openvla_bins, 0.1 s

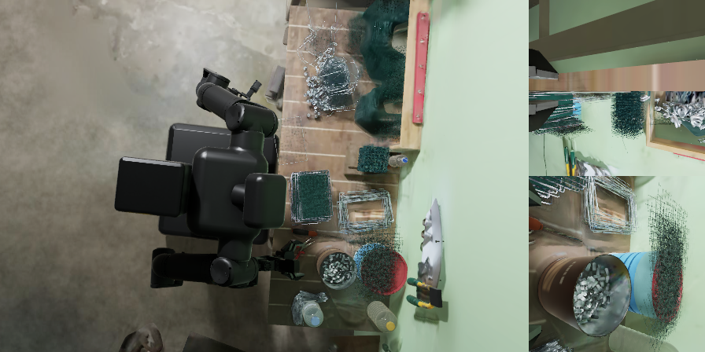R 155 315 1923, 81 0 58, 1 100 -1, 107. L 36 -205 2087, 86 52 2, 2 1 -100, 23. Camera 2085, 1 0 -100

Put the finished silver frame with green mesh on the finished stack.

128 128 128 128 128 128 255 128 128 128 128 128 128 0
